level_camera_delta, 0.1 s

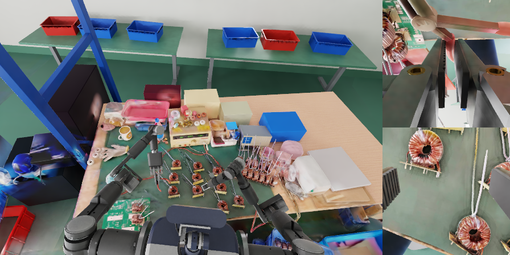R 141 1158 532, -18 95 26, 89 4 46, 74. L -185 1172 557, 9 72 -69, 99 -3 10, 8. Camera 1329, 2 75 66, 100 -3 0

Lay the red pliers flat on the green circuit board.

R535522485485530497501 L433493500498510503492
